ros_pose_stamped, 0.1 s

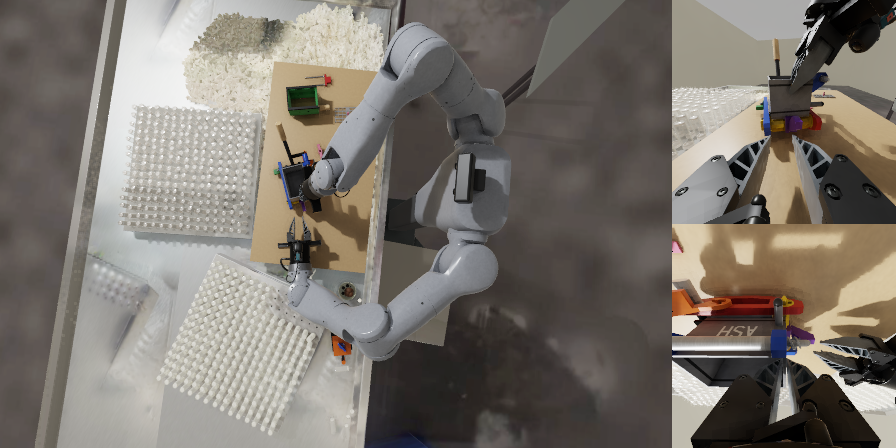R 464 32 173, 46 17 -87, -34 94 0, 3. L 469 105 118, 18 -96 -21, -98 -19 0, 26. Camera 334 175 1167, 1 -7 -100, -99 -10 0
right_pose: {position: {x: 0.4636, y: 0.0321, z: 0.1733}, orientation: {x: -0.167, y: 0.953, z: 0.046, w: 0.248}}
right_gripper: {position: 0.0030}
left_pose: {position: {x: 0.4689, y: 0.1046, z: 0.1183}, orientation: {x: 0.600, y: -0.497, z: 0.484, w: 0.400}}
left_gripper: {position: 0.0258}

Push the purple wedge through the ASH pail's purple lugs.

right_pose: {position: {x: 0.4544, y: 0.0285, z: 0.1734}, orientation: {x: -0.196, y: 0.948, z: 0.066, w: 0.243}}
right_gripper: {position: 0.0000}
left_pose: {position: {x: 0.4692, y: 0.1049, z: 0.1184}, orientation: {x: 0.600, y: -0.496, z: 0.484, w: 0.399}}
left_gripper: {position: 0.0268}
